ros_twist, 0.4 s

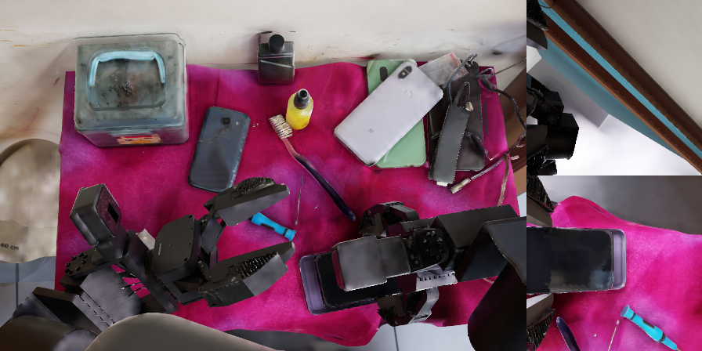R 247 -132 28, -7 27 -96, 96 27 0, 74. L 280 -21 243, 38 -86 34, -76 -8 64, 82. Camera 157 7 912, 23 2 -97, 7 -100 0

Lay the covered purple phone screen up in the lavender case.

right_twist: {linear: {x: -0.008, y: 0.029, z: -0.031}, angular: {x: 0.00, y: 0.00, z: 0.00}}
right_gripper: {position: 0.059}
left_twist: {linear: {x: 0.000, y: 0.000, z: 0.000}, angular: {x: 0.00, y: 0.00, z: 0.00}}
left_gripper: {position: 0.082}
